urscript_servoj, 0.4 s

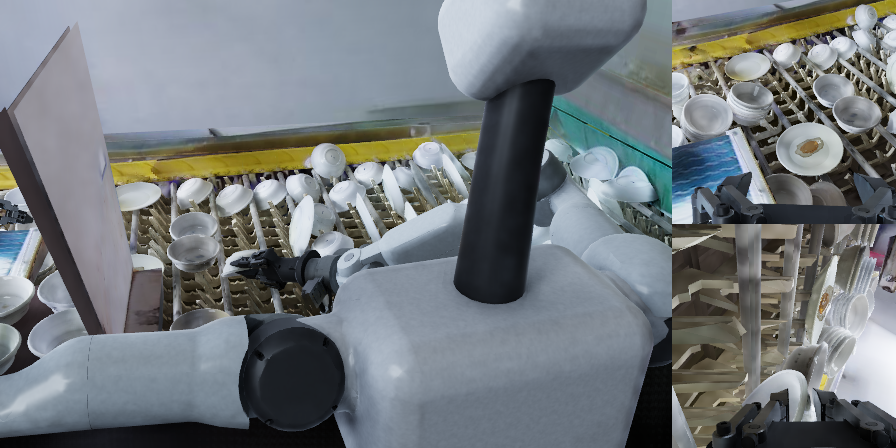R joints 27 75 -94 78 -2 -20 15, 675 197 54, 67 70 -24, -7 39 92, 22. L joints 85 8 -71 -66 -51 35 66, 535 571 294, 70 -39 -60, -49 -87 -1, 89. Camera -518 304 783, 85 -23 -47, -26 -96 0
servoj([0.4636, 1.3145, -1.6447, 1.3558, -0.0434, -0.3514, 0.2533]) # right
rq_move(192) # right
servoj([1.4820, 0.1315, -1.2378, -1.1465, -0.8951, 0.6131, 1.1598]) # left
rq_move(0) # left

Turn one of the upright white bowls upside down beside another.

servoj([0.5097, 1.2975, -1.6231, 1.4610, -0.0415, -0.3727, 0.0801]) # right
rq_move(167) # right
rq_move(2) # left
